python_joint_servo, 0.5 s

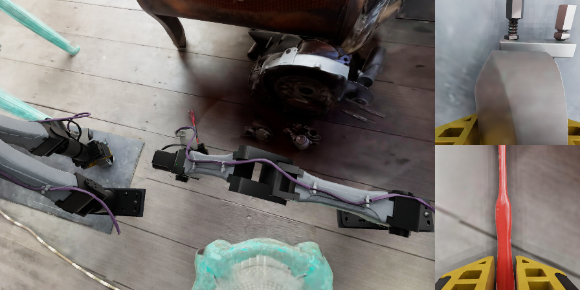R joints 78 168 129 -39 31 61, 198 152 15, 55 7 -83, 21 -98 6, 13. L joints 43 115 30 -7 0 12, 152 509 40, -2 -3 -100, 50 -86 1, 43. Camera 4 -65 844, 24 16 -96, 4 -99 -16
right.servo_j([1.359, 2.932, 2.254, -0.679, 0.545, 1.070])
right.gripper.move(0.013)
left.servo_j([0.742, 2.007, 0.531, -0.128, 0.004, 0.214])
left.gripper.move(0.043)

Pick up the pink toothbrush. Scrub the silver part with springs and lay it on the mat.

right.servo_j([1.355, 2.928, 2.232, -0.655, 0.455, 1.068])
right.gripper.move(0.000)
left.servo_j([0.755, 2.059, 0.534, -0.053, -0.006, 0.226])
left.gripper.move(0.000)
